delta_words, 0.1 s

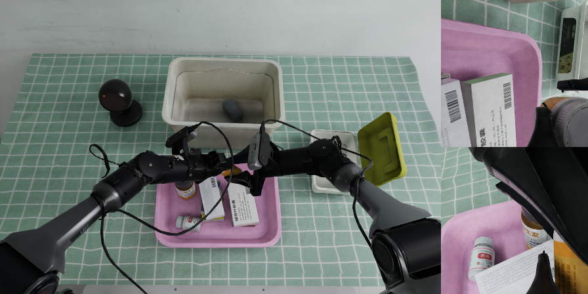R 25 706 308, -87 48 9, 16 12 98, 46. L 2 695 311, 69 65 32, 68 -73 2, 35. Camera 862, 0 89 46, 100 0 0

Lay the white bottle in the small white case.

R right 0 tipaway 0 close 17 L right 0 tipaway 0 close 6
